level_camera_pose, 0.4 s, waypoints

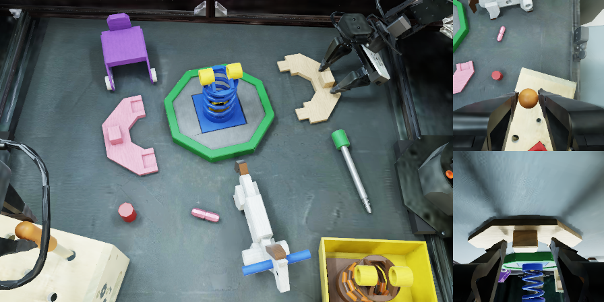R 253 671 505, -62 77 -18, 26 -1 -97, 54. L -201 426 103, 51 86 2, 4 0 -100, 19. Camera 699, 4 90 44, 100 -5 0
R563668376438577482526499403054 L450606276551586502504500400019

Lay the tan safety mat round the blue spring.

R563668376438577482526498404054 L450608276549587503504501400000
